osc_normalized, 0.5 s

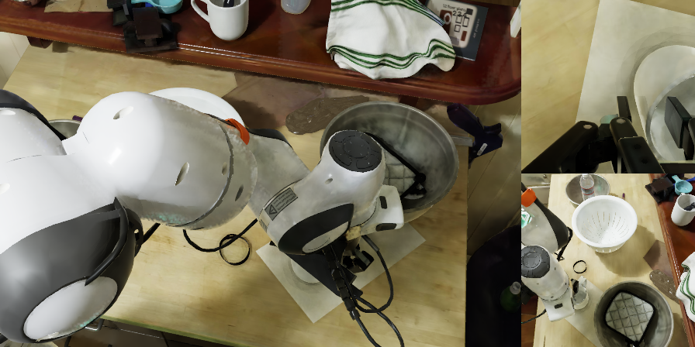R 396 -266 87, 2 -1 -100, 35 94 0, 33. Camera -53 -310 1025, 51 20 -84, 37 -93 0

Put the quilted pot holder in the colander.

[0.006, 0.000, 0.257, -0.004, -0.003, -0.001, 0.23]
